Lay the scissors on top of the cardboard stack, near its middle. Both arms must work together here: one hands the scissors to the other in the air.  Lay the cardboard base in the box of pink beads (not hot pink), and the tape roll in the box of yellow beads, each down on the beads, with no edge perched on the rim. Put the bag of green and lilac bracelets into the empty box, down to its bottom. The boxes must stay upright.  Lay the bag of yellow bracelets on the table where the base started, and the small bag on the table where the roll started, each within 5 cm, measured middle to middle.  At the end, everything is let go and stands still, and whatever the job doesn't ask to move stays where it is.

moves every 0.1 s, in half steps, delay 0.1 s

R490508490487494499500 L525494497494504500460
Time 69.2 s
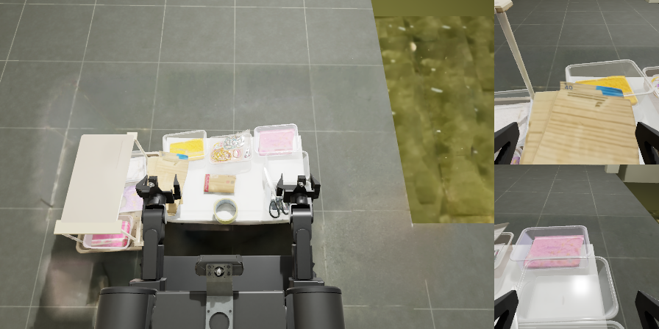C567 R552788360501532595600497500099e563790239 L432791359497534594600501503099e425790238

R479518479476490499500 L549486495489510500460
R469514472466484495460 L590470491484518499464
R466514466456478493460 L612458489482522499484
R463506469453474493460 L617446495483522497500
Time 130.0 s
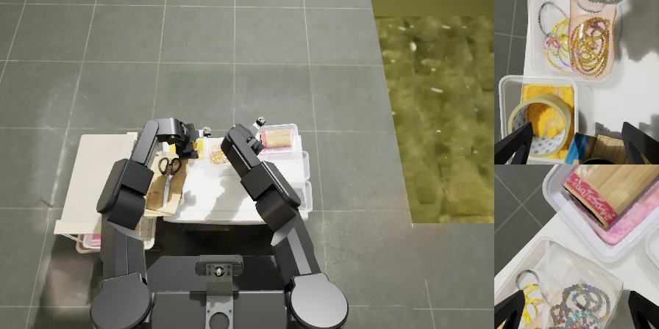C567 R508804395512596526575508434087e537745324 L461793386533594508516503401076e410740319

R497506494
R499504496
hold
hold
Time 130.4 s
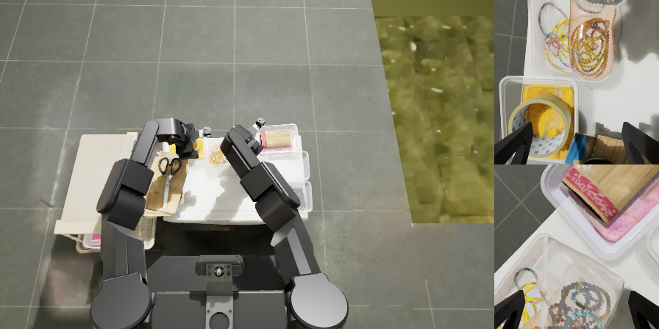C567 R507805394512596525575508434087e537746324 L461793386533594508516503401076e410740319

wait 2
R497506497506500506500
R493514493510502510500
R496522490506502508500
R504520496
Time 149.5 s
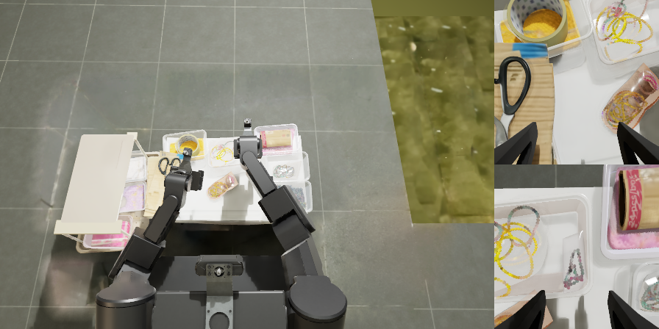C567 R508802387500596527600499502052e551763310 L458794360509587548599499483068e411779277

hold
hold
hold
R497522509500496500500
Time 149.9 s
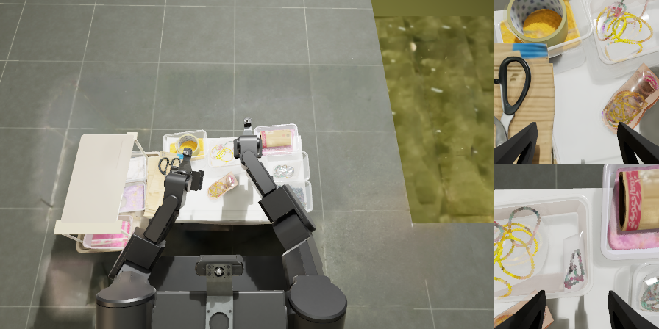C567 R508802387500596527600499502052e552763311 L458794360509587548599499483068e411779277

R494544514
R500554508496498499500
R497550500493498499500
R489536500e490490510
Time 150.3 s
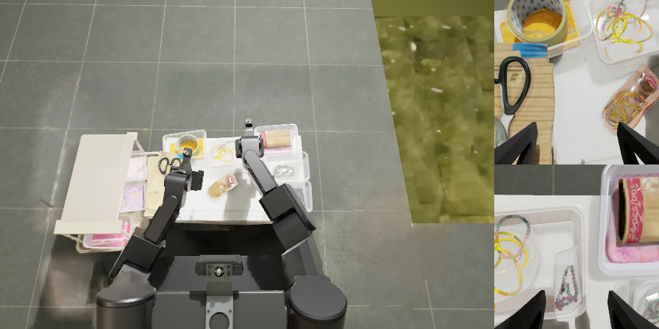C567 R510808390501596529600498504052e552762311 L458794360509587548599499483068e411779277

R484530502e489488511
R493516501497498497495
R494512497497500500495
R489508494499500501495
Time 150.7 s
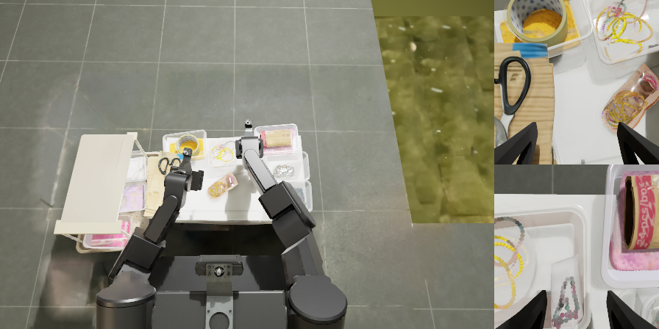C567 R510811391500596529600498504048e551761313 L458794360509587548599499483068e411779277

R490508493497500500495
R489508492496500501495
R489508494497500500495
R489506494499500501495
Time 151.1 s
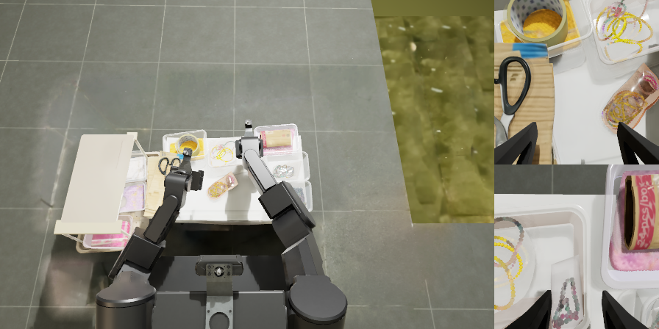C567 R510812391500596528600498504041e551761313 L458794360509587548599499483068e411779277

R490504496499498501495
R497502497499500501495
R500500500500500500495
R499502499500500500495
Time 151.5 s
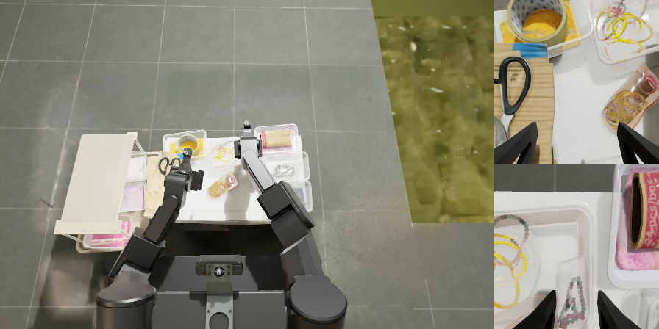C567 R508812391500596528600499505033e550761313 L458794360509587548599499483068e411779277

R499502499500500500495
R500500500500500500495
R500500500500500500495
R500500500500500500495
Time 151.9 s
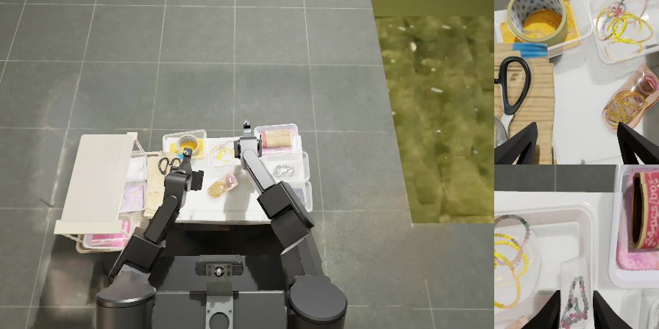C567 R508812391500596528600499505026e550761313 L458794360509587548599499483068e411779277

R500500500500500500495
R500500500500500500495
R500500500500500500495
R500500500500500500508
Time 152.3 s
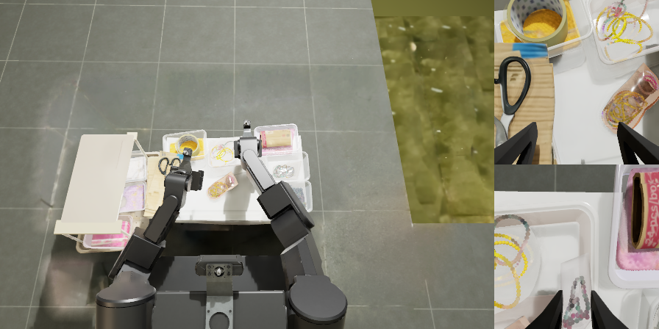C567 R508812391500596528600499505023e550761313 L458794360509587548599499483068e411779277

hold
hold
hold
R499478496
R498456490500498500500
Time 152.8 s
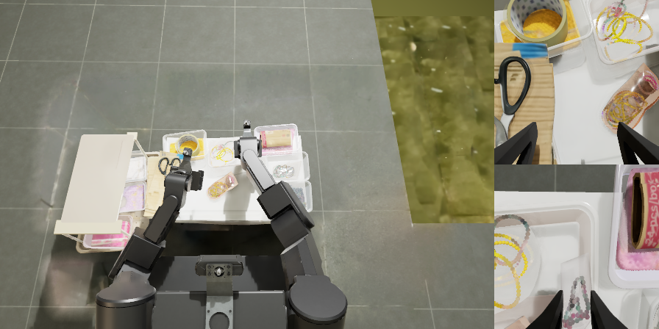C567 R508812390500596527600499505022e550761312 L458794360509587548599499483068e411779277

R486448461504484501500
R480458429507474499500
R481496397506464497500
R472518383504456499500e566532453
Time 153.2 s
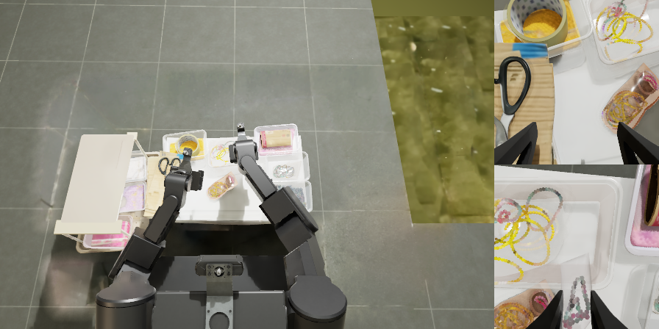C567 R503805380495596526599500516022e554764309 L458794360509587548599499483068e411779277

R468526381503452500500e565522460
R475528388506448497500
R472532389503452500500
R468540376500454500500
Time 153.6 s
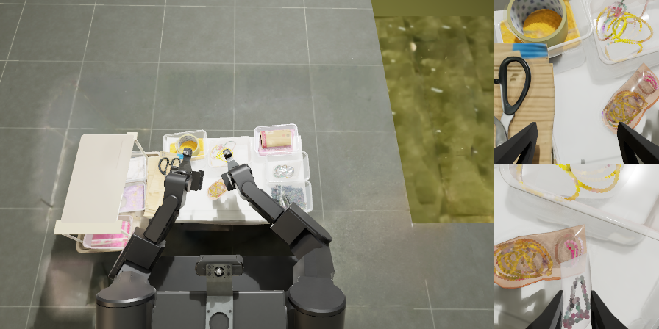C567 R496810358488596525588499548022e564770301 L458794360509587548599499483068e411779277

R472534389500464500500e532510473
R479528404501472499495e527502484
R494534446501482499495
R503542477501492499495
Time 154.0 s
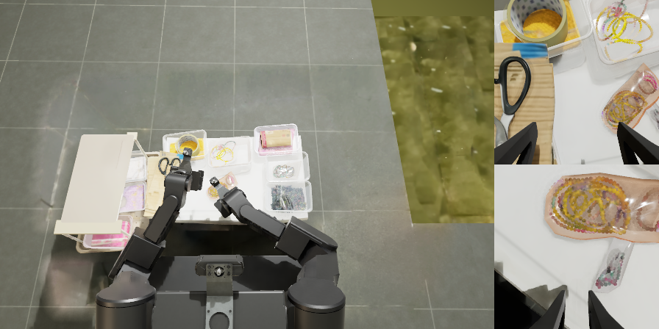C567 R489817339481596521574500567017e568772295 L458794360509587548599499483068e411779277

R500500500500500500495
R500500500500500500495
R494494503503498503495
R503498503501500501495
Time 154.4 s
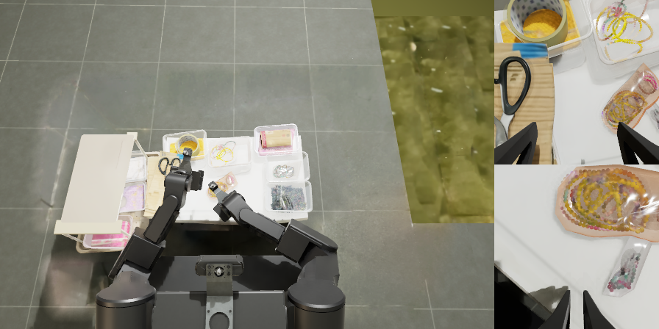C567 R488820337480596521573500568009e568773294 L458794360509587548599499483068e411779277

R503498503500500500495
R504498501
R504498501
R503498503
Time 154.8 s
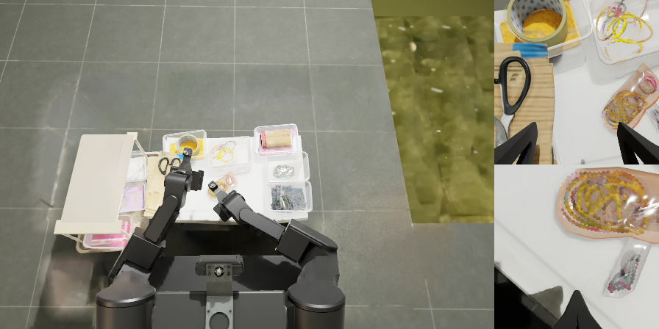C567 R488820337480596521573500568000e568773295 L458794360509587548599499483068e411779277

R510486515500502500525
R517474528500502500525
R523472542500516497539
R529480545496528493524
R524496535491534492514e486482528
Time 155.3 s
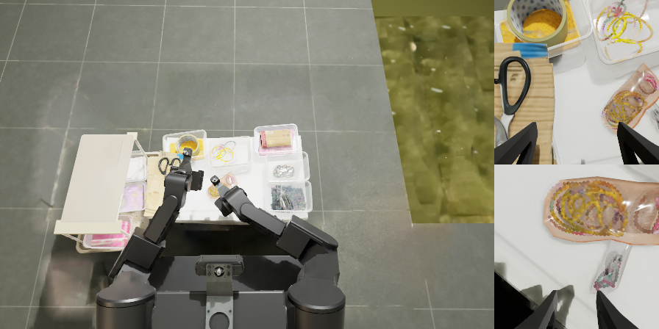C567 R490816341482596520577501563038e568771297 L458794360509587548599499483068e411779277

R520504537491540489500e479480536
R510508527493528490500
R503516517494518494500
R503530506496510496500
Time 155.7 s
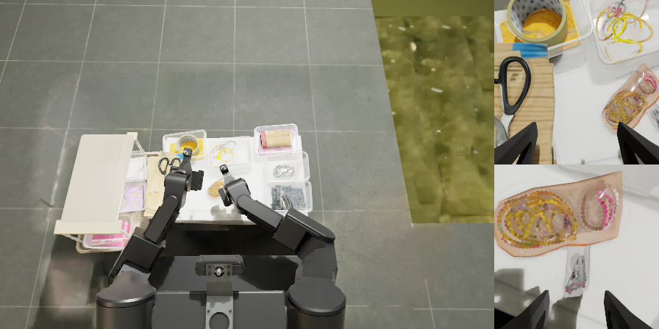C567 R495816348492598518590500543046e565769301 L458794360509587548599499483068e411779277

R503536503e496492510
R500526497e500492511
R506514497
R506498508
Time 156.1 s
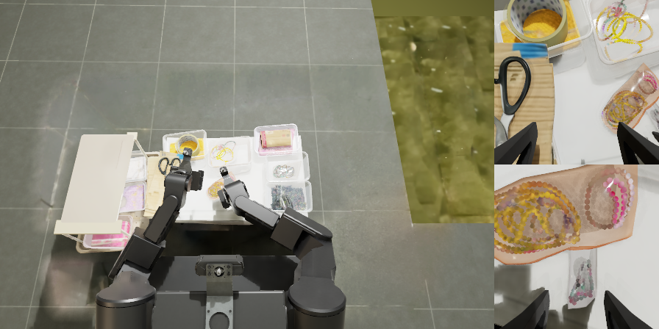C567 R494821347493599515591500541046e564769302 L458794360509587548599499483068e411779277

R506498508
R506500506
R506500506
R503500503
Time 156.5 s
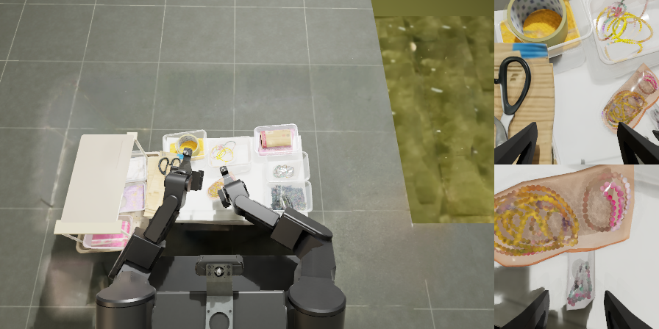C567 R494821347493599515591500540046e564768303 L458794360509587548599499483068e411779277

hold
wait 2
R504510501501498499500
R506522503
R507526501
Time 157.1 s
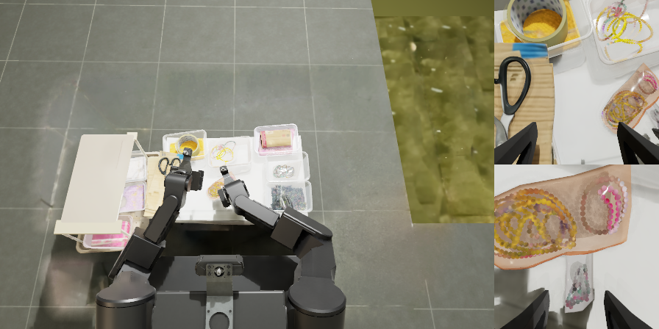C567 R494822348493598517591499541046e564768303 L458794360509587548599499483068e411779277

R507524496497500500500e506494506
R501522493e504492507
R506520494
R510512501
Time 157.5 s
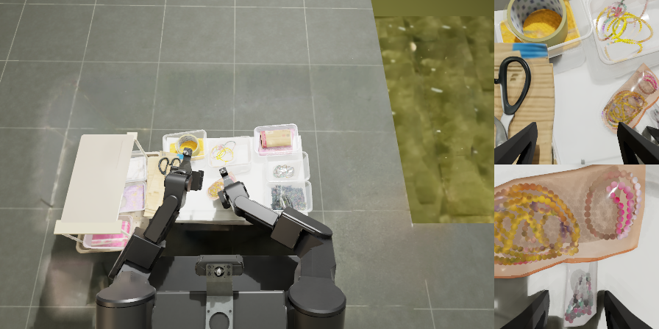C567 R494826348493598517591499542046e563768303 L458794360509587548599499483068e411779277

R507508499
R507506499
R508508497
R508508497
R508508497
R508506497
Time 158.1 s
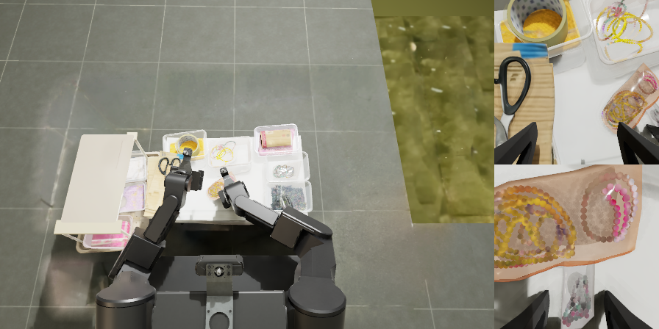C567 R494826349493598518591499542046e563767304 L458794360509587548599499483068e411779277

R508506497
R507506499
R507506499
R506504500
R506504500
R506504500
R506504500
R506504500
R506504500
R506504500
R506504500
R506504500
R506504500499500499495
R506504500499500499495
R506504500500502500495
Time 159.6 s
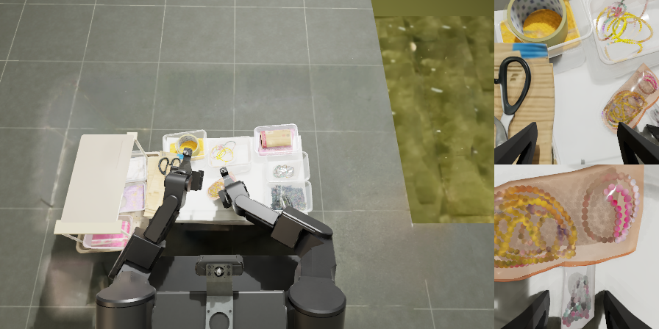C567 R494826349493598517590499543044e564767304 L458794360509587548599499483068e411779277

R506504500501502499495
R507504499500502497495
R507504499499500499495
R504504499500500500495
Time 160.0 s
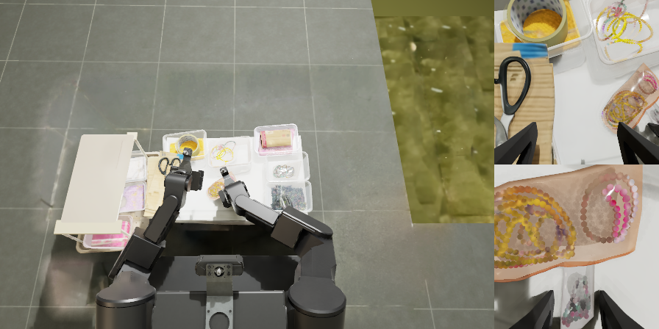C567 R494826349493598517591499542037e564767304 L458794360509587548599499483068e411779277

R506504500501502499495
R504504499499502499495
R504504499499500499495
R503504500501500499495
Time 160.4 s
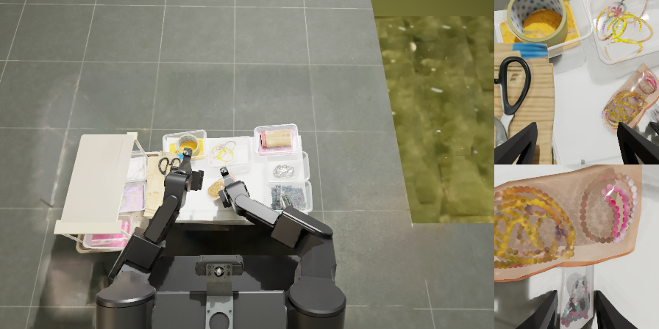C567 R495826349493598517590499543031e564767304 L458794360509587548599499483068e411779277

R504504499501502499495
R504504499499502499495
R503504497499500499495
R504504499500500500495
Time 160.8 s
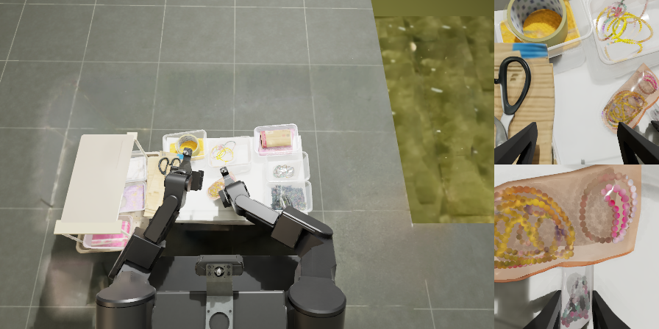C567 R495826349493598517591499542025e564767304 L458794360509587548599499483068e411779277

R504504499500500500495
R504504499500500500495
R504504499499502499508
R504504499
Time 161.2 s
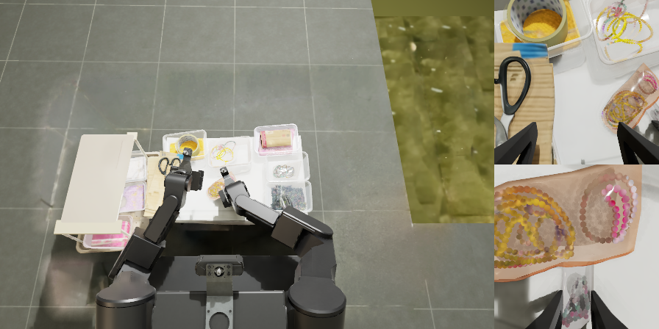C567 R495826349493598517590499543023e564767304 L458794360509587548599499483068e411779277

R503504500
R503504500
R503504500
R503504500
R503504500
R503504500
R503504500
R503504500
R503504500
R503504500
R504504499
R507498490
R511492480
R511490469
